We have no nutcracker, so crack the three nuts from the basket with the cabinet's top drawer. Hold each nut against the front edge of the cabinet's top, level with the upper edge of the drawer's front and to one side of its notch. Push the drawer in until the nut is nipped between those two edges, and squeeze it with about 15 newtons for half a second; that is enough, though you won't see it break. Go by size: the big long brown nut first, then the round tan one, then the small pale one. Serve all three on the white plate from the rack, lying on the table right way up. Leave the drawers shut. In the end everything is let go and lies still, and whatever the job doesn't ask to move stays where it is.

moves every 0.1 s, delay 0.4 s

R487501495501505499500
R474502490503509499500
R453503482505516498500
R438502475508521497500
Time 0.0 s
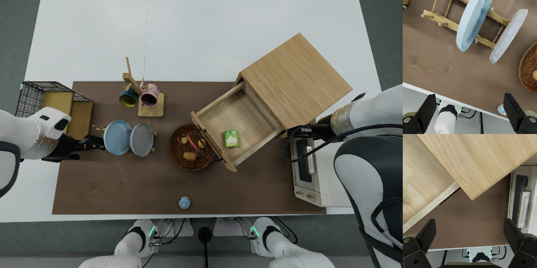C580 R594628266502600497600498494087e604585152 L405635253500599488593505537088e409587145

R430502470510525495500
R429502467511526494500
R431503467511527494500
R433504468511528494500
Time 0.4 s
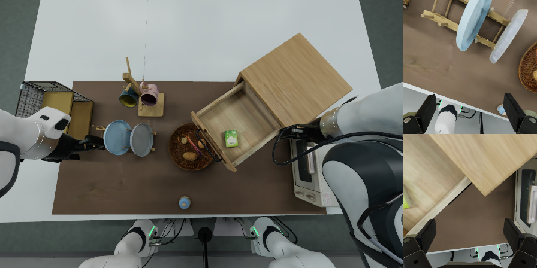C580 R588629264502600497599497487087e603585151 L405635253500599488593505537088e409587145

R435505470511528495500
R435505472511528495500
R434505474511528495500
R433504475511528495500
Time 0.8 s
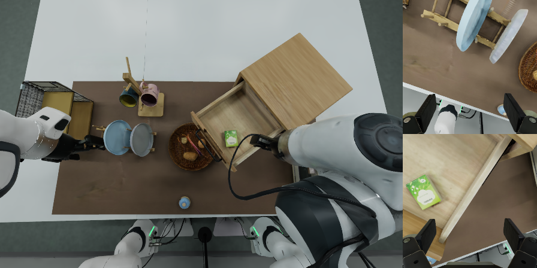C580 R561630254507600504591495459087e600583143 L405635253500599488593505537088e409587145

R438512480510526495500
R442519485509524496500
R461534495506517497500 L505503503500502504500
R477545503504511498500 L509505506500504509500
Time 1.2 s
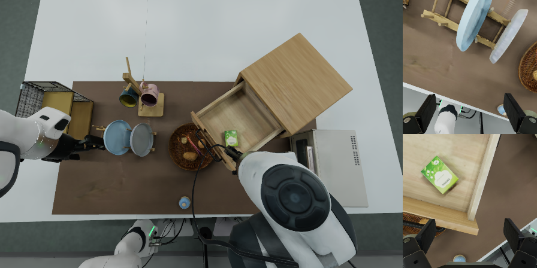C580 R540632244514598510576496435087e597583141 L405635253500599488593505537088e409587145

R494544511503506499500 L518510512499508516489
R506540513502503500500 L526514517499511522489
R513526514503502500500 L532517522500513526483
R519514516503501500500 L533518525500514528493
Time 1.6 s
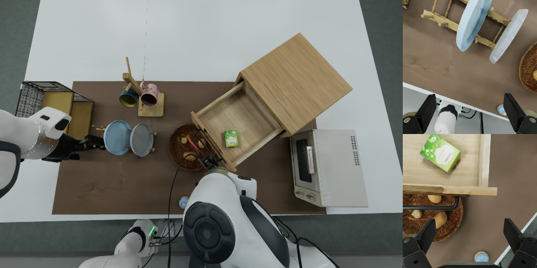C580 R524639237521597513561498420087e593584143 L405635253499599488593506537088e409587145

R523505517503501500500 L532518527500514528486
R525501518 L531517527500514528492
R532499521 L530516527501514528486
R537498524502498500500 L530514527500513528493
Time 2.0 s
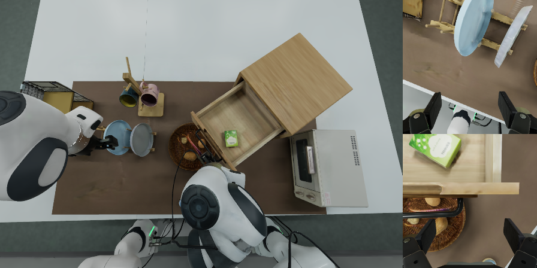C580 R523650239522597512558497418087e592585145 L410639256480597487593523527077e412587148

R542497527502498500500 L530514525500513528484
R547497530 L530515524499512528491
R549497532 L525519522499511525487
R549498532 L520522520500509522500
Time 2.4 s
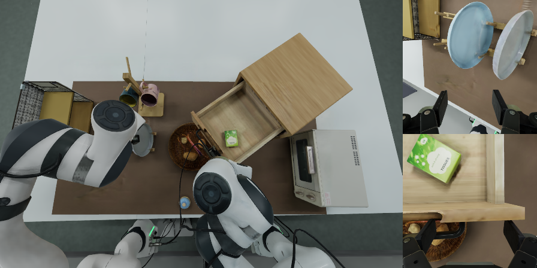C580 R529652245522597512556498417087e593585146 L421645263448585493584553510059e417590156

R549498531 L509528515500506516495
R548498531503498499500 L501532511500504512500
R546498529503498499500 L493533506500502508500
R545498528502499499500 L489533503501501505500
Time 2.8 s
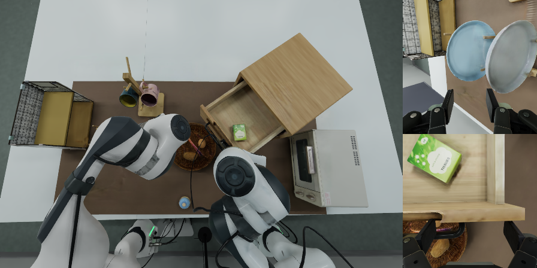C580 R540652252521597512556498417087e595584146 L430652269426568502567574498045e423593164

R534498520 L491522502502501503500
R524499513 L493512502503501501500
R514499508 L496503502503501500500
R509499505502498498500 L498499502503501500500
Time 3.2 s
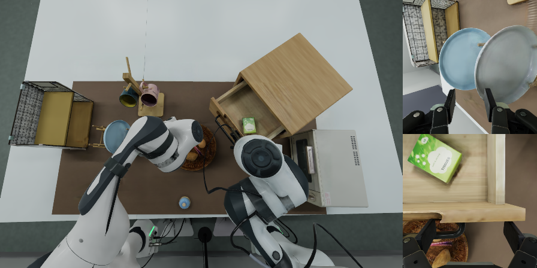C580 R551652260520597513556499417087e597584147 L431662272419558504558581494042e426597170

R508499505502498498500 L498498502503501500500
R508500505502498498500 L498498502
R507500504 L498498501
R506500503 L498499499
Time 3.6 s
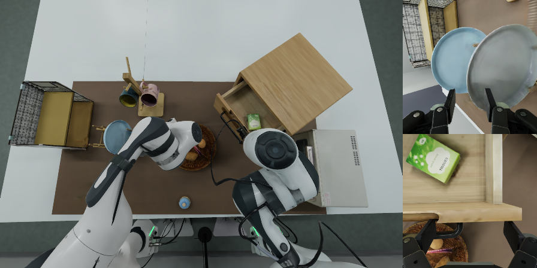C580 R556652263520597513556499417087e598584148 L429667273418557504557582494042e426597171

R505500502 L498499498
R503500501 L498499498
hold
hold
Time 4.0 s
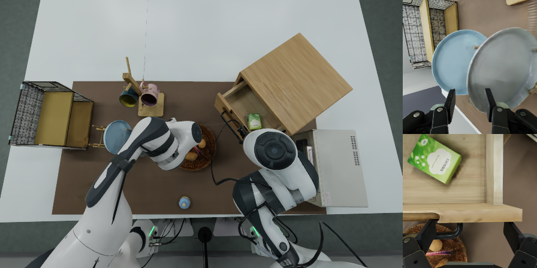C580 R557652264522597514557499418087e598584147 L429667273418557505557582495042e426597171

hold
hold
hold
hold
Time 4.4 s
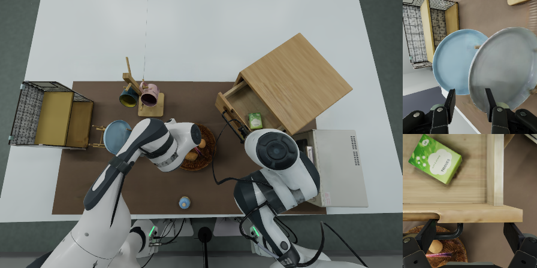C580 R558652265522596515557500418087e598584147 L429666273418557506557582496042e426597170

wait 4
L494505502
L487510502
L480514502
L477517501
L480513500
L485509498
L490505497
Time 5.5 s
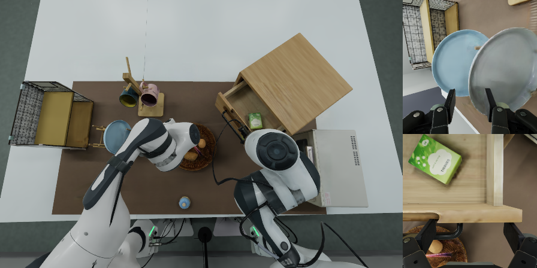C580 R558652265522596515557500418087e598584147 L427668273418557506557582496042e425596170

L493502497
L495500497
L497499497
L498498498
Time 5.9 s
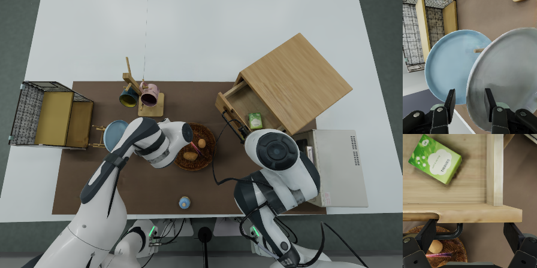C580 R558652265522596515557500418087e598584147 L421672274418557505557582496042e424596171

L499498498
L499498498500501500460
L499499498500501500460
L499499499500501500460
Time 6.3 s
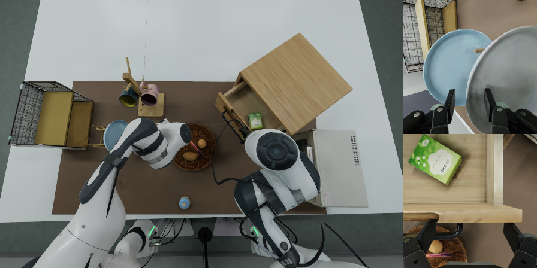C580 R558652265522596515557500418087e598584147 L420673274418557505557582496042e423596170

L499499499500500500475
L500500500500500500490
L500501500499500500495
L500501500499500500495
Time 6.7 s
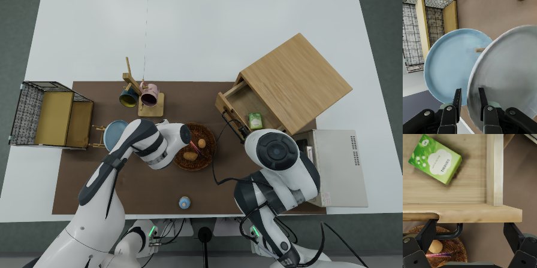C580 R558652265522596515557500418087e598584147 L419673274418557506557582495018e423596169

L500501500499500500495
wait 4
L500489500
L500478500
L500466500
L500455500
L502449498499499499495
L505448496
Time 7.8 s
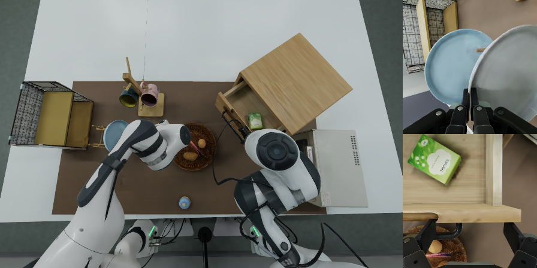C580 R559652264522596515557500418087e598584147 L419672274418557507557582496005e423595169

L517455490498499491495
L530463485497499485495
L544474477496499477496
L553482473496500472496
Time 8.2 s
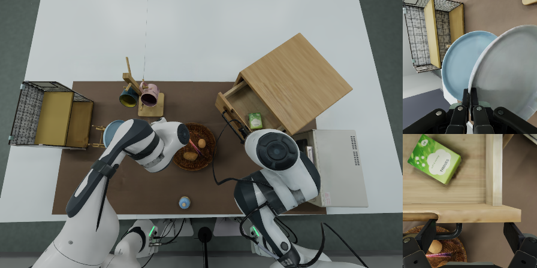C580 R559652264522596515557500418087e598584147 L419664274418557508557582496005e422594166

L562493468495500469496
L569501467496501468496
L572511467497501470496
L573519467498502472496
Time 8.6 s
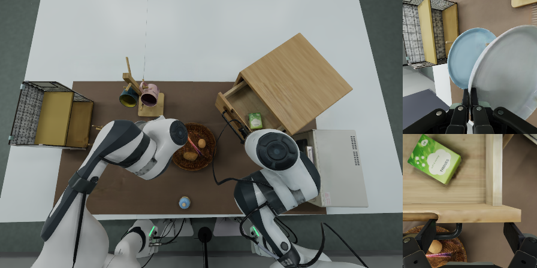C580 R559652264522596515557500418087e598584147 L426654270428569506569572496005e422592161

L572525465498501474496
L572529463499500475496
L571529461499499476496
L571528460500499476496
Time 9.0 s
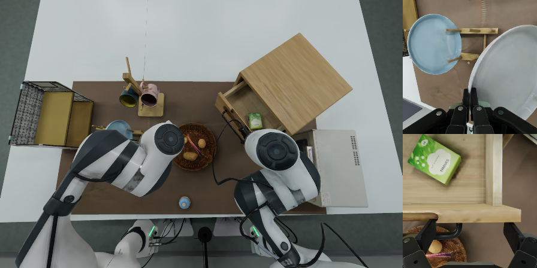C580 R559652264522596515557500418087e598584147 L446655260453588503588547494005e421589154

L572527459500498477496
L572526459500498477496
L572526459500498477496
L572526459500498476496
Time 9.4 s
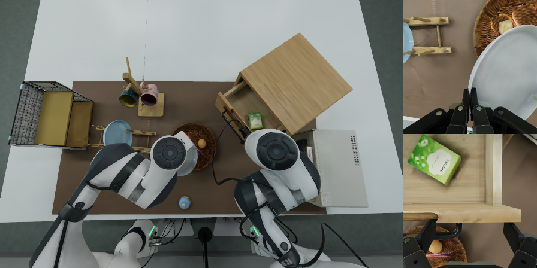C580 R559652264522596515557500418087e598584147 L465663252474597501596526491005e420588150

L571526460499498476496
L571526460499498477496
L568531462499499478496
L566535464499500478496
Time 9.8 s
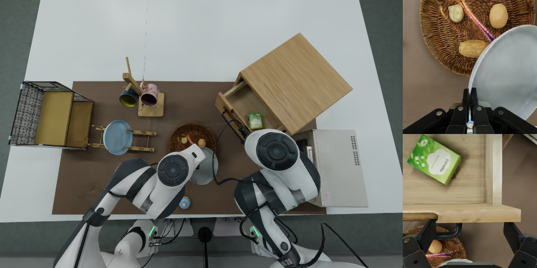C580 R559652264522596515557500418087e598584147 L489673240500600499600499490005e420587144

L553549471500500482496
L542561479500501486496
L527566488500501491496
L519565494499501495496
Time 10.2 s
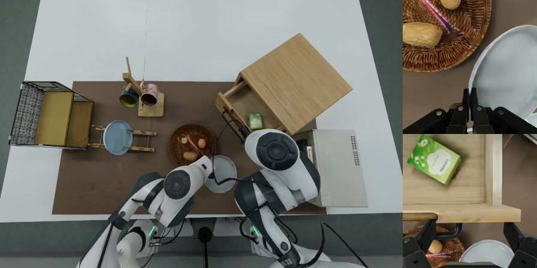C580 R559652264522596515557500418087e598584147 L508682230521598498598479493005e421587141

L514549498499501496496
L514533500499501497496
L515521500500501497496
L515514499500501497496
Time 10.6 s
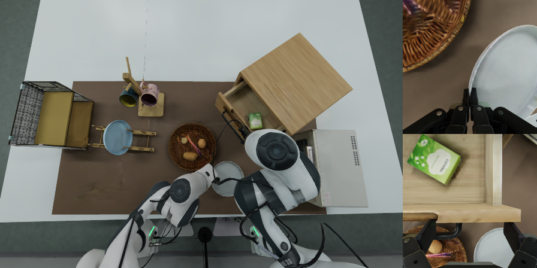C580 R559652264522596515557500418087e598584147 L519701222535594498594465493005e424588145

L514513498500501497496
L514514497
L513512496
L512510496
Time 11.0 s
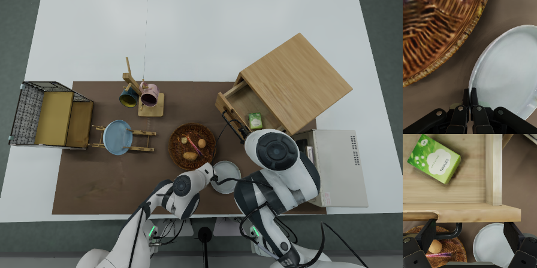C580 R559652264522596515557500418087e598584147 L519713222535594497593465494005e427590153

L511507495
L511506495
L511505495
L510505495
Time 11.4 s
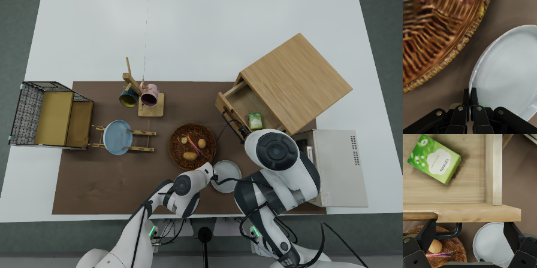C580 R559652264522596515557500418087e598584147 L520715223536593498593464493005e428591155

L508503496
L506501498
L504499500
L503499500
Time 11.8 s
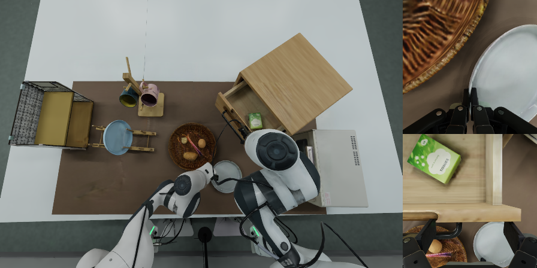C580 R559652264522596515557500418087e598584147 L521717222537593498593463493005e429591156

hold
hold
hold
hold
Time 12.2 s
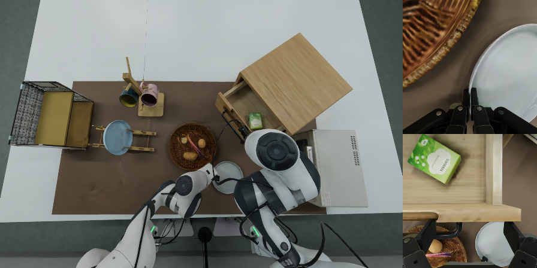C580 R558652264522596515557500418087e598584147 L522717221538593498592462493005e429592156

hold
L499499500499500500515
L499499500499500500515
L499499500499500500515
L500498501500500500505
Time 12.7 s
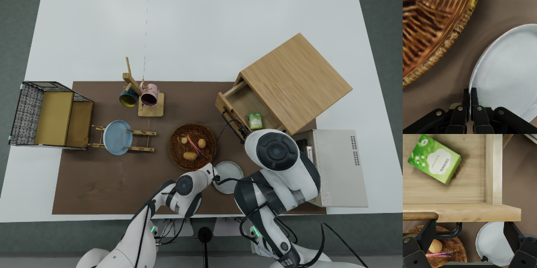C580 R558652264522596515557500418087e598584147 L523717221538593497592462493005e430592157

L500496502
L499496502
L499497501
L498498501
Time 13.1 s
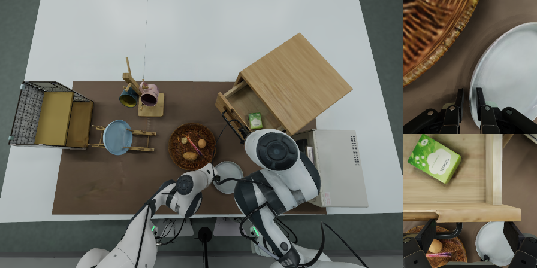C580 R558652264522596515557500418087e598584147 L523718221538593497592462493020e430592157

L498498501
L497498500
L497499500
L493487501
